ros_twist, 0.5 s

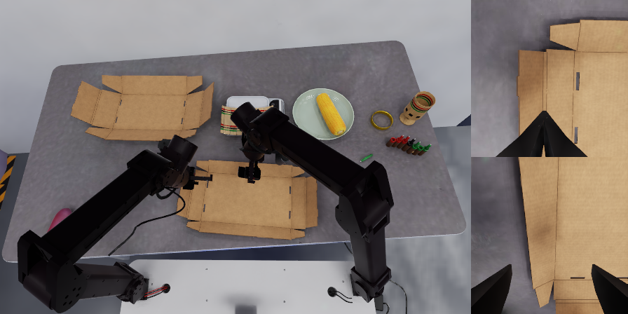R 332 -5 95, 4 26 -96, -99 12 -1, 68. L 281 164 100, 26 -3 -96, -11 -99 1, 0. Camera 0 -14 878, 41 4 -91, -2 -100 -5

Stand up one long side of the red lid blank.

right_twist: {linear: {x: 0.011, y: -0.003, z: -0.104}, angular: {x: 0.00, y: 0.00, z: 0.00}}
right_gripper: {position: 0.066}
left_twist: {linear: {x: 0.000, y: 0.000, z: 0.000}, angular: {x: 0.00, y: 0.00, z: 0.00}}
left_gripper: {position: 0.000}
